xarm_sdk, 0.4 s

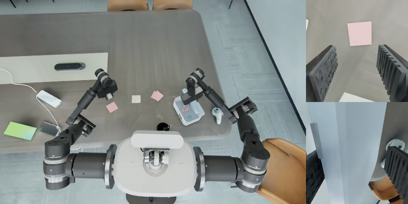R 488 -273 201, 6 -27 -96, 42 -87 26, 54. L 518 324 192, 0 0 -100, -52 86 0, 40. Camera -109 20 1345, 46 -1 -89, 2 -100 2
right.set_servo_cartesian([488.1, -272.7, 200.8, 164.6, 3.6, 24.8])
right.set_gripper_position(570)
left.set_servo_cartesian([518.1, 324.0, 191.6, -179.9, -0.2, -148.8])
left.set_gripper_position(427)

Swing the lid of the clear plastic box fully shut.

right.set_servo_cartesian([481.1, -259.3, 186.4, 162.0, 3.8, 24.9])
right.set_gripper_position(631)
left.set_servo_cartesian([518.2, 324.2, 191.5, -180.0, -0.2, -148.8])
left.set_gripper_position(421)
